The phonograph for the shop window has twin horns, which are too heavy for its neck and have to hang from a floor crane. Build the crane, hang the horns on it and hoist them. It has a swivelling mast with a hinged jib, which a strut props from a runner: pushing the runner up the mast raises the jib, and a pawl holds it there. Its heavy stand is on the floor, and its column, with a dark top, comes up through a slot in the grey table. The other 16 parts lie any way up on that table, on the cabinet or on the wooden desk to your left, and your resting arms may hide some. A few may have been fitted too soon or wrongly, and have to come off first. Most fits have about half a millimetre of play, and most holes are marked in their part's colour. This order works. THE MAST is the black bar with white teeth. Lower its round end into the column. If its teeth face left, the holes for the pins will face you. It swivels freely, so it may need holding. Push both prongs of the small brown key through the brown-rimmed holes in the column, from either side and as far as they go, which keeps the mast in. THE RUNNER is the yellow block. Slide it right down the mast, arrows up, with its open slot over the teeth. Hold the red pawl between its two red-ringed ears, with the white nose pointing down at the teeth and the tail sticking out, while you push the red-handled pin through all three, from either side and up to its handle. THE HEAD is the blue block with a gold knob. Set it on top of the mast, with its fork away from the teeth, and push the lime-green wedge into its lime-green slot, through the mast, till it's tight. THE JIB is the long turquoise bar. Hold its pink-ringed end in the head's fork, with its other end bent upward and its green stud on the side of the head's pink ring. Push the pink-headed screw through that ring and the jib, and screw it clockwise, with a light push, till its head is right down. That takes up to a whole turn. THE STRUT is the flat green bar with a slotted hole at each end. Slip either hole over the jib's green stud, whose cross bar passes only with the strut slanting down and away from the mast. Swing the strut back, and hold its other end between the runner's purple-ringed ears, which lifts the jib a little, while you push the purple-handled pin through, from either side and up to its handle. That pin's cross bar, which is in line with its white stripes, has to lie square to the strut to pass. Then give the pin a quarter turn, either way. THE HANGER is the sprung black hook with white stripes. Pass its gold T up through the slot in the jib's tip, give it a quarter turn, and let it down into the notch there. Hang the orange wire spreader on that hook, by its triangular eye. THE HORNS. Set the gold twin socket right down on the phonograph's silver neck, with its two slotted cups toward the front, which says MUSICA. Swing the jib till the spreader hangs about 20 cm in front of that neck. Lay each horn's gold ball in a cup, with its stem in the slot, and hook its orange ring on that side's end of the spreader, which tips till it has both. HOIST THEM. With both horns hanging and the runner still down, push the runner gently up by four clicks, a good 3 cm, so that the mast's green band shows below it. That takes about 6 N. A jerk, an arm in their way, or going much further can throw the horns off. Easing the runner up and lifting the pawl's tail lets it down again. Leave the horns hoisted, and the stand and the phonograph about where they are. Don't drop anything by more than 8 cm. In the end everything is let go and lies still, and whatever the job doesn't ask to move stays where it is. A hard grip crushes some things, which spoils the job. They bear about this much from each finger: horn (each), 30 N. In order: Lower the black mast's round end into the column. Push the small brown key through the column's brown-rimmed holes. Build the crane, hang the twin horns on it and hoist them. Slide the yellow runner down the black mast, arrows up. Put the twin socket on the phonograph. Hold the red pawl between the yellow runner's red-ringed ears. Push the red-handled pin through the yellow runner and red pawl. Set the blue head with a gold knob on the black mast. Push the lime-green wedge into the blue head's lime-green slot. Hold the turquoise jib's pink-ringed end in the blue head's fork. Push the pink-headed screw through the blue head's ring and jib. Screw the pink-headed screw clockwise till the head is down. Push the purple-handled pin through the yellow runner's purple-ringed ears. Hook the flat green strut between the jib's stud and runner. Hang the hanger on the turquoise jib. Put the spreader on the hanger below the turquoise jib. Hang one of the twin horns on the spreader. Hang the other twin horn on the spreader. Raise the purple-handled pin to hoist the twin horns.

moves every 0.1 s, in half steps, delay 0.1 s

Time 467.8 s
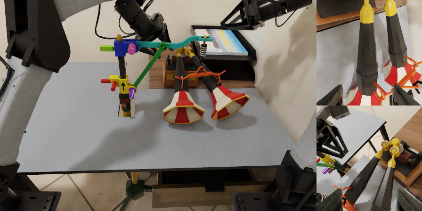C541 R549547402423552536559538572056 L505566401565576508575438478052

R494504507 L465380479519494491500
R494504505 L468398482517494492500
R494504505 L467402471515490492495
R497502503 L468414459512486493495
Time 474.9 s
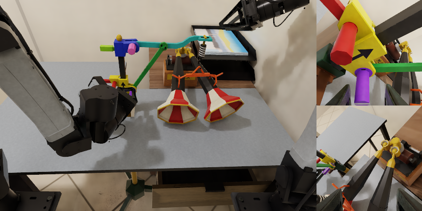C541 R548548403423553535559539571056 L477588372525517595555416500036

L507524511496504505500
L509522513496504505500
L508522515496504505500
L507520511496504505500
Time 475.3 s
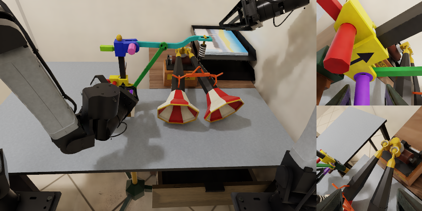C541 R548548403423553535559539571056 L478589374525517595555417500036

L507520504496504505500
L506520500496504505500
L504522499496504505464
L502522499496504505464
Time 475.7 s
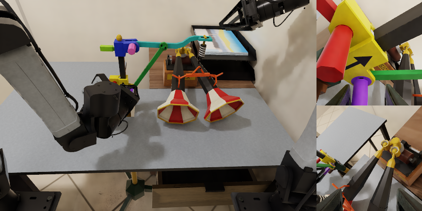C541 R548548403423553535559539571056 L478590375524518595556417501014

L505516497497504503486
L507510496498504501487
L507510496498504501487
L507510496
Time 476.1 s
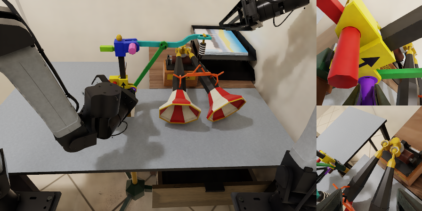C541 R548548403423553535559539571056 L478591375524518595556417501014

L507510496
L505510497
L505508497
L505508497
L505508497
L504508499
L502508499
L504508499
L505508497
L505508497
L504508499
L502508499
L502498499500502500490
L502490499
L501488498
L501486498
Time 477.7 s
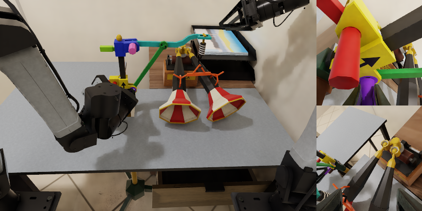C541 R548548403423553535559539571056 L478591375524518595557418501014

L501484498502502499490
L499482498
L501480498
L501476496503504497490
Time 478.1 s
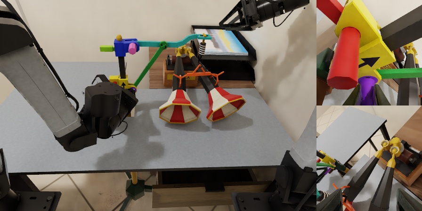C541 R548548403423553535559539571056 L478591375524519595557418502014

L501474496
L501470496503504497490
L501466496504504495490
L499462496504504495490
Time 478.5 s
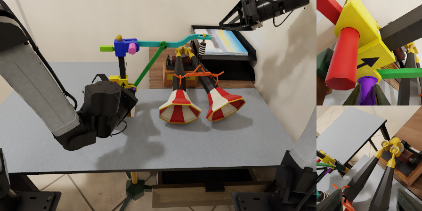C541 R548548403423553535559539571056 L478590375525520595558419502014

L499460498506502493490
L499456498507502492490
L498452499509502492490
L498448499509502490490
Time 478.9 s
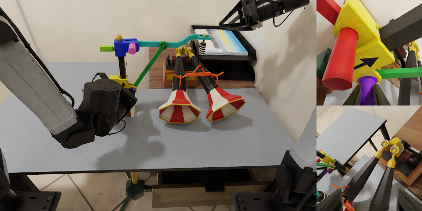C541 R548548403423553535559539571056 L478590375527523594560420503014

L498446499509502490490
L498442499510500488490
L498438499510500488490
L498436501512500487490
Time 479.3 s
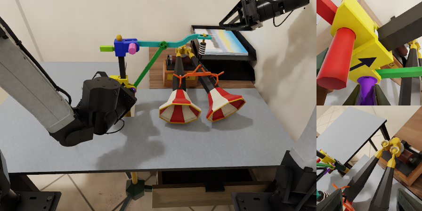C541 R548548403423553535559539571056 L478590374528525593561421503014

L498432501513500485490
L498430501513500485490
L498428501515498486490
L499426502515498484490
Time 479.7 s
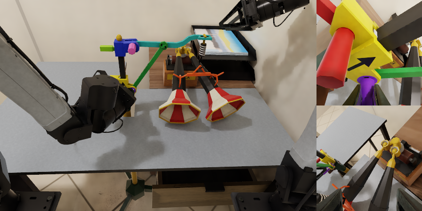C541 R548548403423553535559539571056 L477590374529527592562422503014

L498424501515498484490
L499422502516498482490
L499428504515496484490
L499436504515494484490
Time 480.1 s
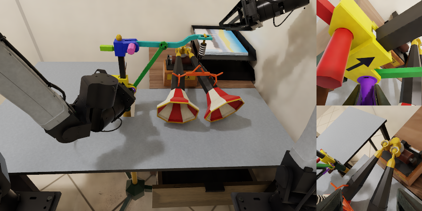C541 R548548403423553535559539571056 L477590374530528591563422503014

L501436504515496484490
L499436504515494484490
L501436504515494484490
L501436504515494484490
L499436504515494484490
L499436504515494484490
L499438504515494484490
L501446502513496485490
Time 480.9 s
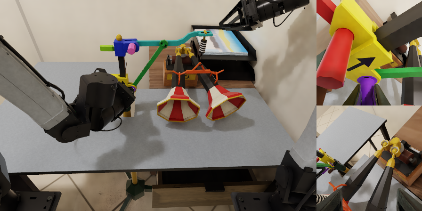C541 R548548403423553535559539571056 L477584375531522593559419500014

L499470502509498492490
L500490500
L502498501
hold
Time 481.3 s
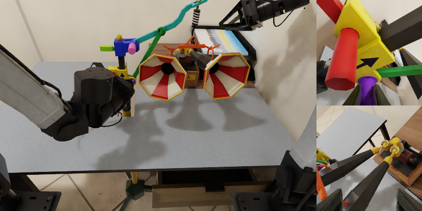C541 R548548403423553535559539571056 L477582375530519593557418499014

hold
hold
hold
hold
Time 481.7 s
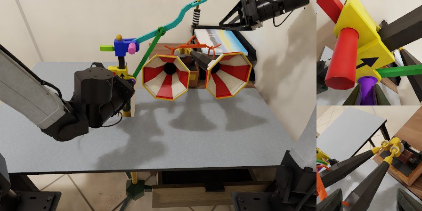C541 R548548403423553535559539571056 L477582375530519593557418498014

hold
hold
hold
hold
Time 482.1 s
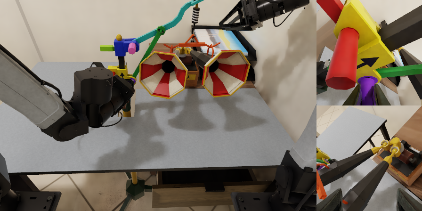C541 R548548403423553535559539571056 L477582375530519593557418498014

hold
hold
hold
hold
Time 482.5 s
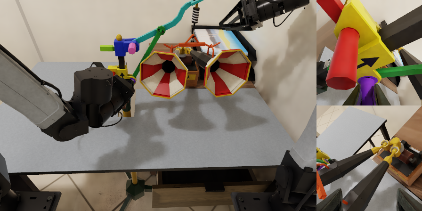C541 R548548403423553535559539571056 L477582375530518594557418498014

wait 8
L497516497497500503490
L493532494496500507490
L497518497497500503490
L498502499499500502490
L498502499499502502518
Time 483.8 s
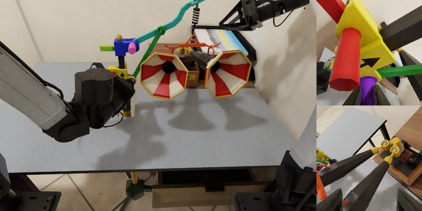C541 R548548403423553535559539571056 L478582375529518594556417498014

L499502498498502501518
L499504498498502501514
L491516495494500505500
L491518495494500505500
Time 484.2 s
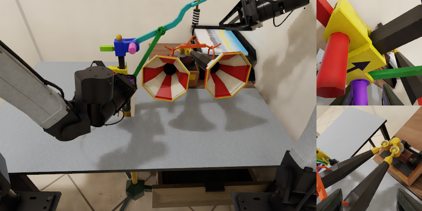C541 R548548403423553535559539571056 L478580375530516594555416496031

L491516495494500505500
L491518487494500505500
L489518480494500505500
L485518473
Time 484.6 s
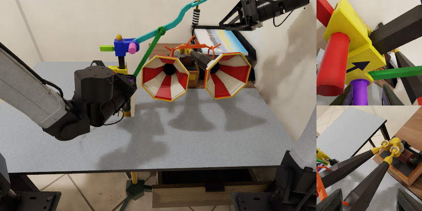C541 R548548403423553535559539571056 L478580374530516594555417497031

L477518466495496503500
L473516452497496503500
L468516447495494503500
L465524450494494505500
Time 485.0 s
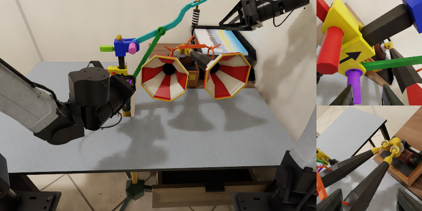C541 R548548403423553535559539571056 L479577368534514593554416494031

L462530468494490507500
L462534474493490508500
L463536477493492510500
L465532477493492508500
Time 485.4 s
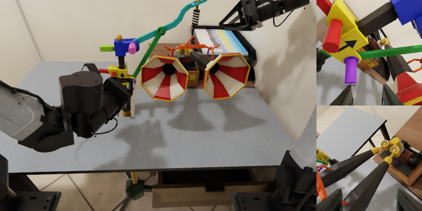C541 R548548403423553535559539571056 L477575363534514593553416493031

L468532480493492508500
L470534481493492508500
L468534480493492508500
L468536480493492510500
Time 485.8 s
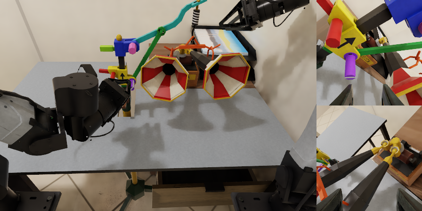C541 R548548403423553535559539571056 L476574360535514593553415493031

L469536485493492508500
L471536491493492508500
L472540496493492510500
L473540498495492511500
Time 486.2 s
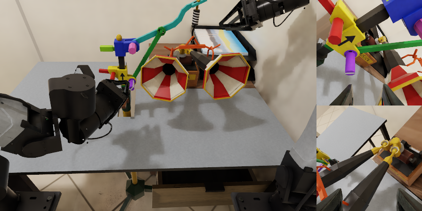C541 R548548403423553535559539571056 L476574359535514593553415493031

L473540498495492509500
L473540498495492511500
L480532498495494509500
L489522501496496505500
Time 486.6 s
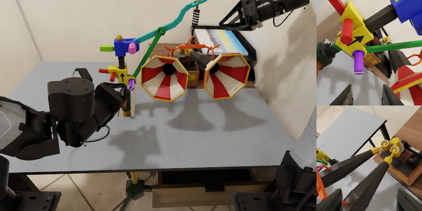C541 R548548403423553535559539571056 L473577358532516593555417495031

L494516500497496503500
L496510501
hold
hold
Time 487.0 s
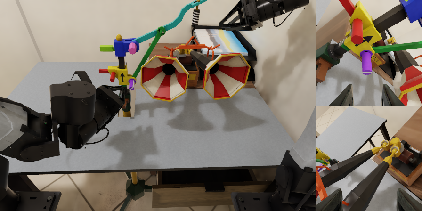C541 R548548403423553535559539571056 L472578358530517594556417497031

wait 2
L505496510
L510494522500496500500
L519496533500494500500
L527492543501494498500
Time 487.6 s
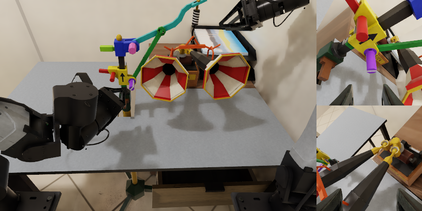C541 R548548403423553535559539571056 L473581360528520594559419500031

L530490553502492494500
L530490553504490495500
L525488541504494495500
L523488536503498497500
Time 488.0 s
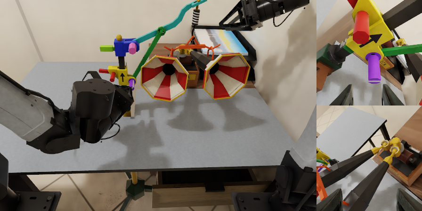C541 R548548403423553535559539571056 L477584366524521595560420503031

L521486535
L525486535
L524484526
L519484527
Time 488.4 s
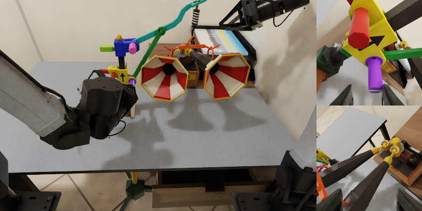C541 R548548403423553535559539571056 L478584369522521595560420504031

L514486529502502499500
L514488531
L513486525
L513488520
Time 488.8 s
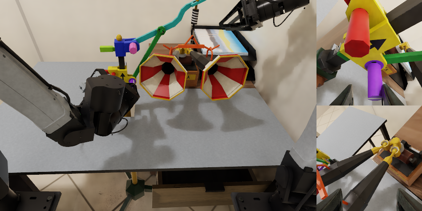C541 R548548403423553535559539571056 L479585372522521595559420504031

L508490521
L507490519
L508490515
L509488513
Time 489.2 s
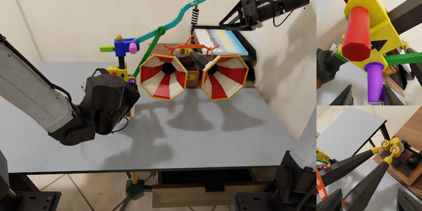C541 R548548402423553535559539571056 L479585372523521595559419504031

L507488512
L507488512
L507488512
L507488511
L508490507
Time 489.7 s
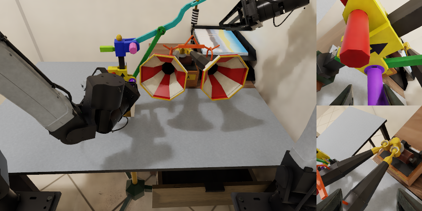C541 R548548402423553535559539571056 L479585374522521595560420504031

L507492504
L504496501
hold
hold
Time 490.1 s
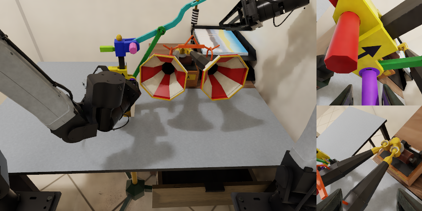C541 R548548402423553535559539571056 L480584374523520595559420502031

hold
L499488502
L496478505501500496500
L496486505501500498500
L499492502
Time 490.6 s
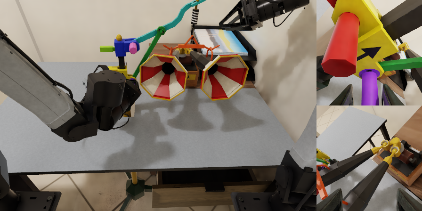C541 R548548402423553535559539571056 L479583375523520595559420503031

L500494500
L501494498500500500469
L501496498500500500469
L498496499500500500487
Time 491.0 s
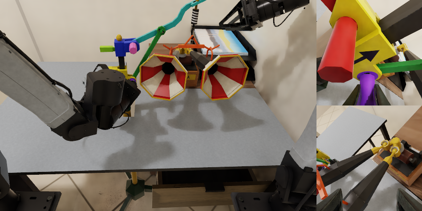C541 R548548402423553535559539571056 L479583375523520595559419503014

L499496498500500500487
L499496498500500500487
L498492499
L499486498
L499484498
L498482499
